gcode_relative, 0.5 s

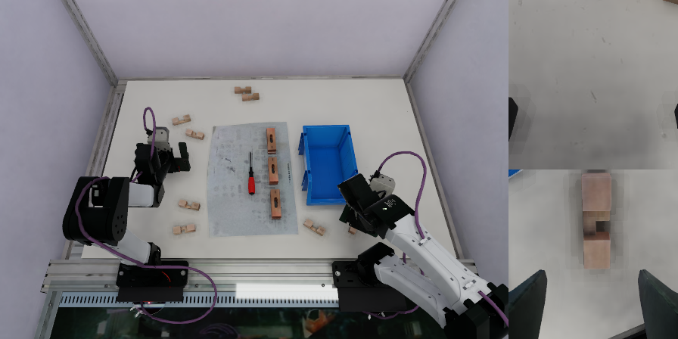R 138 -281 72, 45 -24 -86, -47 -89 0, 52. L 379 286 47, 92 -6 -38, -5 -100 4, 87. Camera -173 1 948, 48 2 -88, 1 -100 -2

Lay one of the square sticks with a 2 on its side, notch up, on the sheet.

T1 G91 G1 X-0.1 Y-0.2 Z-1.6 A0.0 B0.1 C-0.1 S52.3
